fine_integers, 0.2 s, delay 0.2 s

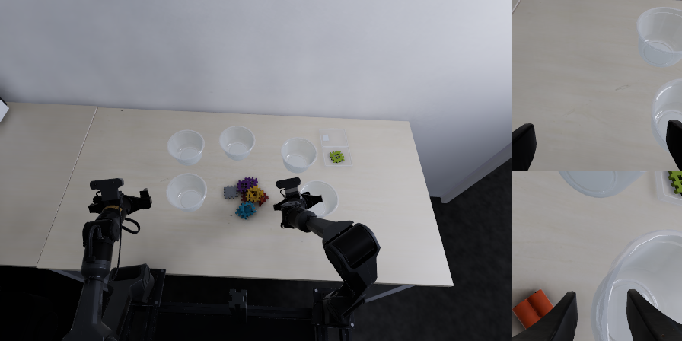R 339 -179 71, 61 -21 -76, 14 -92 36, 36. L 221 357 220, 73 18 -66, 24 -97 0, 99. Camera -129 -45 1052, 50 3 -87, 10 -99 2
33904,-17869,7128,26685,3682,8802,3624,22130,35675,21959,-27494,-3368,-12475,9881

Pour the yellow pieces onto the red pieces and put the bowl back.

33752,-17699,8640,26631,3731,8777,3726,22126,35674,21951,-27494,-3372,-12462,9977
